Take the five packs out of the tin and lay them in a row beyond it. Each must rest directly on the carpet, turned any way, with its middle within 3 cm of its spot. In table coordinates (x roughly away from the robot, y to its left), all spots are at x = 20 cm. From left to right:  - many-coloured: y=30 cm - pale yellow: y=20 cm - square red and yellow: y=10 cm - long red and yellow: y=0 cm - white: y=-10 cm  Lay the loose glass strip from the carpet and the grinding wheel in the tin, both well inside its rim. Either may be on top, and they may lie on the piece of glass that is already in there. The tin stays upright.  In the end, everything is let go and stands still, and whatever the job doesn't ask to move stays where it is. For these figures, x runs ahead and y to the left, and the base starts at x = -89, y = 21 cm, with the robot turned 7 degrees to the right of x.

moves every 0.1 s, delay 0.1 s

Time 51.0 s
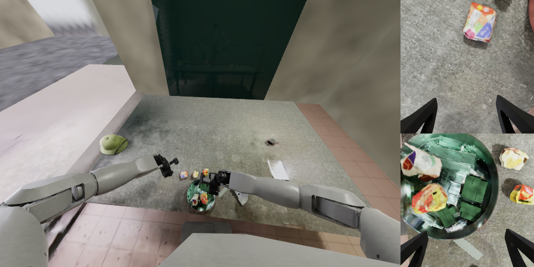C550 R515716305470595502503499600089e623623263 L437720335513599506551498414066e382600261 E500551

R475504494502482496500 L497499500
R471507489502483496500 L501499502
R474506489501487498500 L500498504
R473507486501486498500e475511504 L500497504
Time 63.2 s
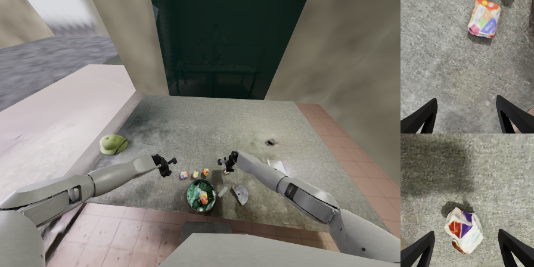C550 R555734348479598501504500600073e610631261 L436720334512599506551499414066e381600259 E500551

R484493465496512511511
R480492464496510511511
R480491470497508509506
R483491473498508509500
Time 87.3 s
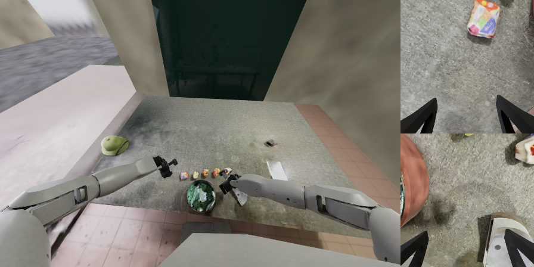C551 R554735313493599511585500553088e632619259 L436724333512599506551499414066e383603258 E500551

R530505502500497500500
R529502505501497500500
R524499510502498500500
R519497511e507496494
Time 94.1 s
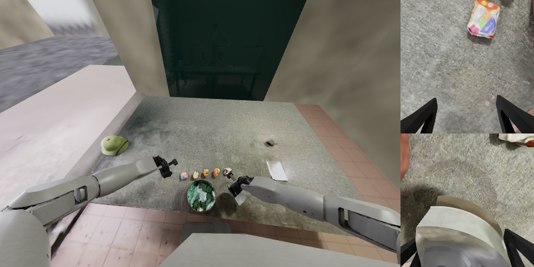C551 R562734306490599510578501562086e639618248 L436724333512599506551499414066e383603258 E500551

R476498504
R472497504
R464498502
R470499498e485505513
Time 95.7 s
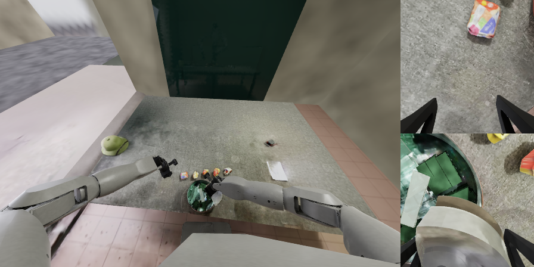C551 R520734306493599511579499562086e612630261 L436724333512599506551499414066e383603258 E500551

R466499497
R463498501
R472499501
R471501497
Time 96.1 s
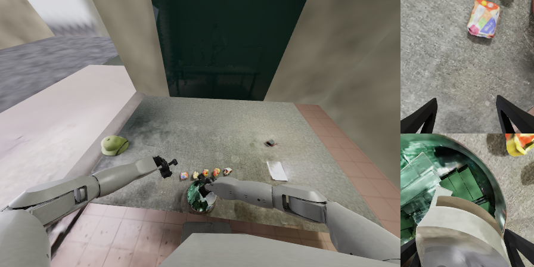C551 R509734306493599512578499562086e603633264 L436724333512599506551499414066e383603258 E500551

R473506495
R480515496
R484520495
R490520495
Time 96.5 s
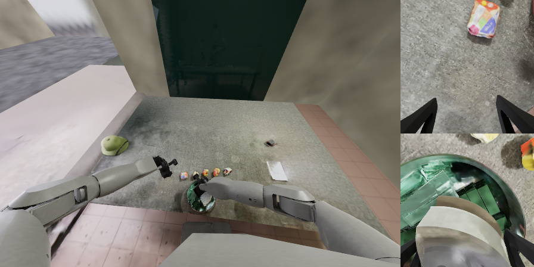C551 R502739306492599511578500562086e596635264 L436724333512599506551499414066e383603258 E500551

R496519495
R497515496
R497513498
R496507497500499501514
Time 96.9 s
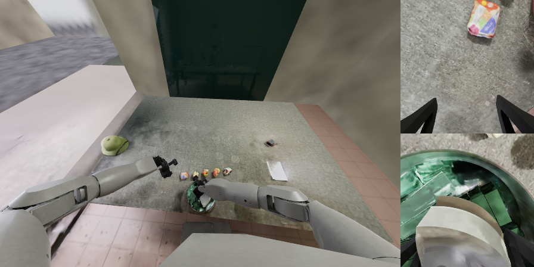C551 R502746306492599511578499562086e592636264 L436724333512599506551499414066e383603258 E500551

R495502496
R497500496
R497500497
R499502496
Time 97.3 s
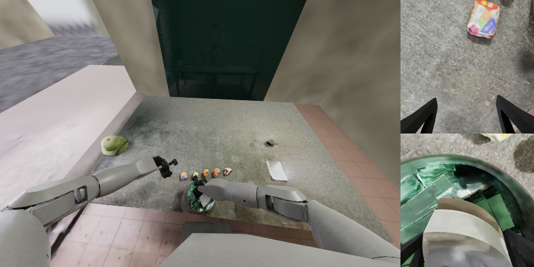C551 R500745306491599511578500563088e591636264 L436724333512599506551499414066e383603258 E500551

R500502496
R500502496
R497489501
R494476506
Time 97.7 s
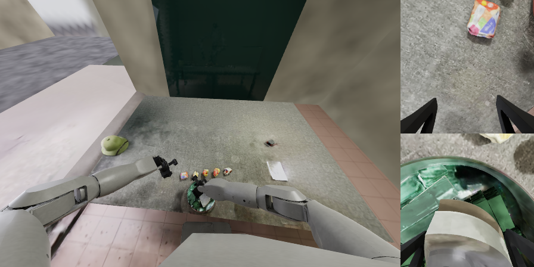C551 R500745306491599511578500563088e592636265 L436724333512599506551499414066e383603258 E500551

R495461508
R499453512
R516465506
R535482499
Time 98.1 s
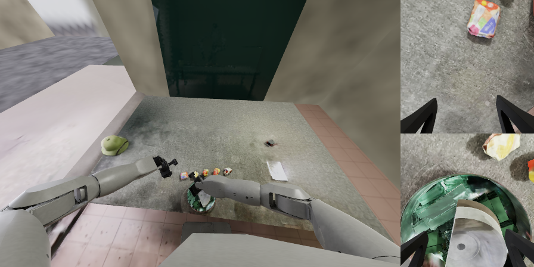C551 R497726309487599511577503563088e599633266 L436724333512599506551499414066e383603258 E500551

R545494495e538484501
R546499490e537484499
R542498491
R539494496
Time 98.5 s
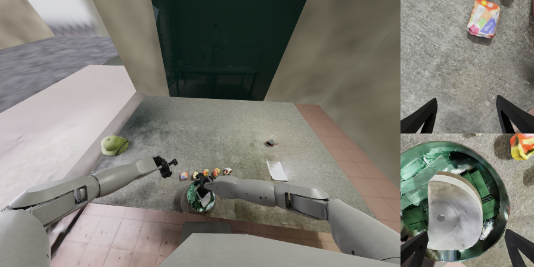C551 R512727304490599510577501563088e610629265 L436724333512599506551499414066e383603258 E500551

R541495494
R541496492
R544498491
R543498491
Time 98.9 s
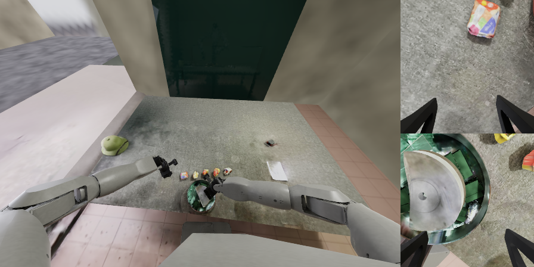C551 R526725300490599510578501563088e623623261 L436724333512599506551499414066e383603258 E500551

R542497491
R541496491
R542496490
R543496491e529485480
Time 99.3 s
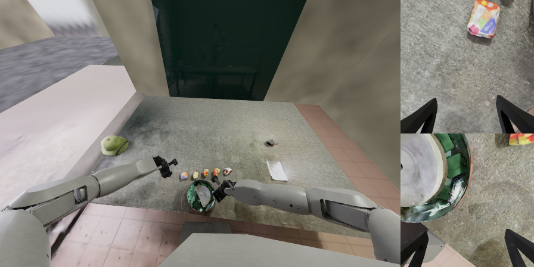C551 R539724297490599511577501563088e633619256 L436724333512599506551499414066e383603258 E500551

R541496491e528486478
R540498489
R535500487
R530499489
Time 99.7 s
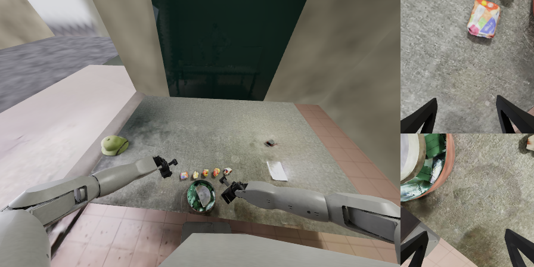C551 R552722294490599511578501563088e642613251 L436724333512599506551499414066e383603258 E500551

R524498494
R518498495
R515498496e508495489
R513498496e507497489
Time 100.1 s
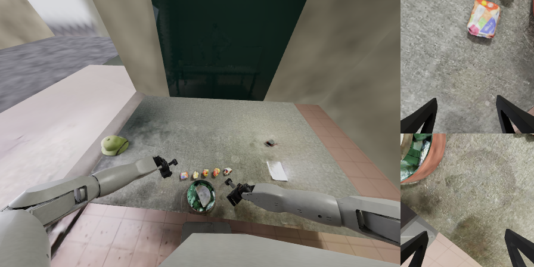C551 R558722293490599512578501563088e647610247 L436724333512599506551499414066e383603258 E500551

R513500493
R512501493
R511500495
R511499496
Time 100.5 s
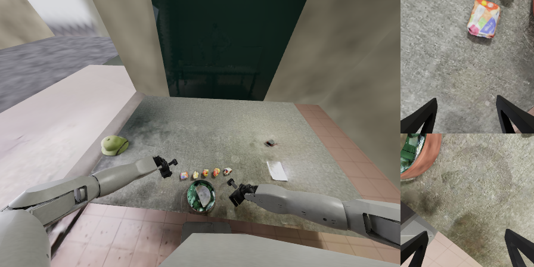C551 R561721292490599512578501563088e649609245 L436724333512599506551499414066e383603258 E500551

R511499496
R509500497
R505500498
R502499499
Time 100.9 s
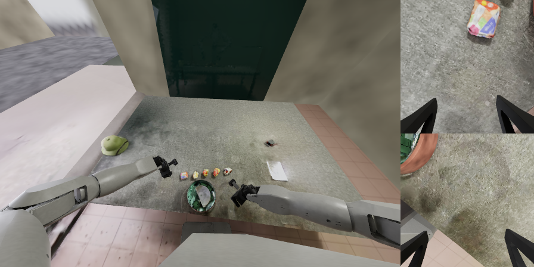C551 R564721291490599511578500563088e650608244 L436724333512599506551499414066e383603258 E500551

R502499499
R502500499
R502500499
R502500499
R502499499
R502499499
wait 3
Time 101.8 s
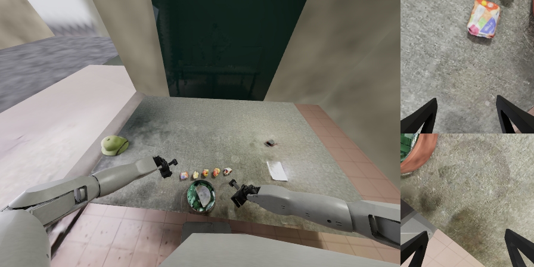C551 R564721291490599511578500563088e650607244 L436724333512599506551499414066e383603258 E500551

hold
hold
hold
hold
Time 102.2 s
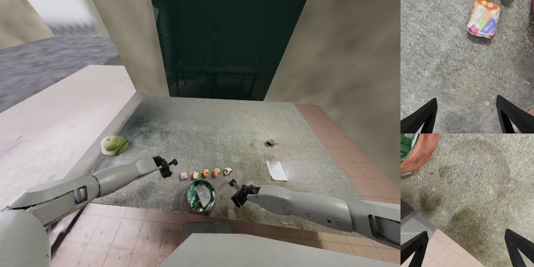C551 R564721291490599511578500563088e650607244 L436724333512599506551499414066e383603258 E500551

hold
hold
hold
hold
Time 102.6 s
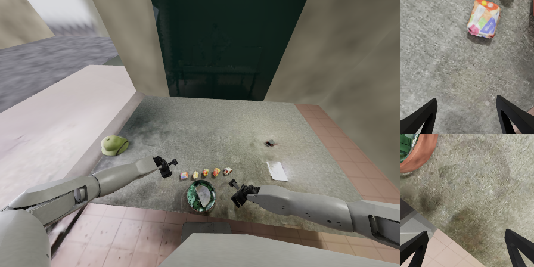C551 R564721291490599511578500563088e650607244 L436724333512599506551499414066e383603258 E500551

hold
hold
hold
hold
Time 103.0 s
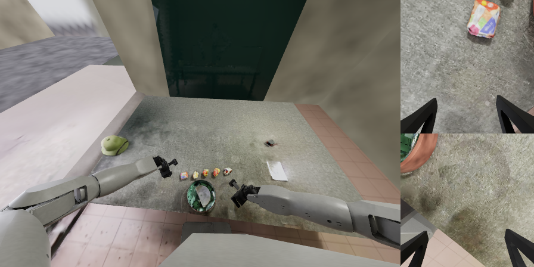C551 R564721291490599511578500563088e650607244 L436724333512599506551499414066e383603258 E500551

done
